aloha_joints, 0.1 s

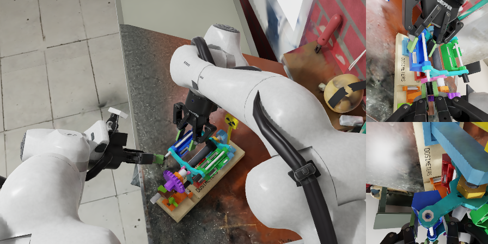R joints 9 25 -5 -103 27 105 53, 546 -86 161, -35 38 -86, -85 -52 12, 44. L joints -9 14 6 -128 -70 112 84, 502 4 186, -6 -86 -51, -60 -38 71, 12. Camera 2 62 1208, 50 -13 -86, -25 -97 0
[-0.162, 0.245, 0.110, -2.229, -1.229, 1.954, 1.471, 0.14, 0.163, 0.434, -0.093, -1.800, 0.469, 1.840, 0.932, 0.51]

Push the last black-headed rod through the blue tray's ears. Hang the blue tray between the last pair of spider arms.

[-0.171, 0.260, 0.101, -2.210, -1.241, 1.966, 1.463, 0.00, 0.164, 0.434, -0.092, -1.800, 0.469, 1.839, 0.932, 0.05]
